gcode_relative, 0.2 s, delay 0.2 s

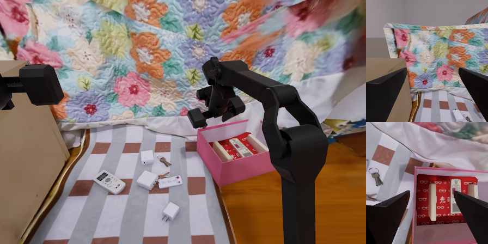R 466 -149 176, 41 0 -91, 31 -94 14, 74. L 246 271 445, 100 9 4, 9 -100 -1, 86. Camera -121 -22 569, 84 -2 -55, -3 -100 0

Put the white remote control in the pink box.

T1 G91 G1 X-18.9 Y109.0 Z-35.6 A2.4 B-0.1 C10.8 S74.8
